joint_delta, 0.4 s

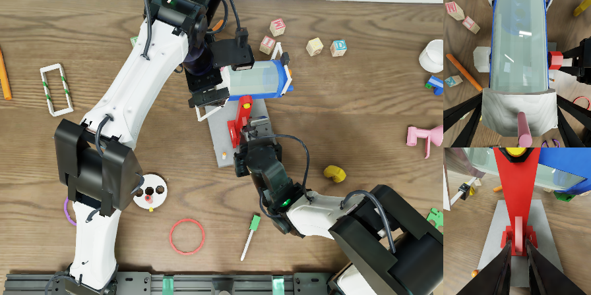R joints 39 98 24 41 20 14, 334 -53 61, 84 23 -50, 26 -97 -2, 21. L joints -23 126 124 -76 15 52, 414 25 169, 7 -30 -95, -97 -23 0, 100. Camera 40 33 856, 32 -3 -95, 0 -100 4

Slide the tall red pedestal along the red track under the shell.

R500500500500500500499 L505505513487502507501
